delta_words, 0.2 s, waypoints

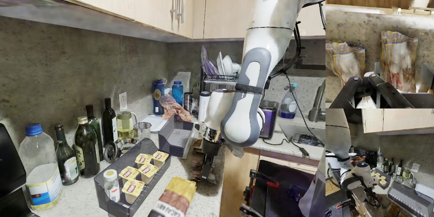R 170 457 566, -10 99 4, -33 0 -94, 64. Camera 487, 0 31 95, 100 -1 0

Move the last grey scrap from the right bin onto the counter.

R right 1 up 10 near 1 tipaway 0 open 23
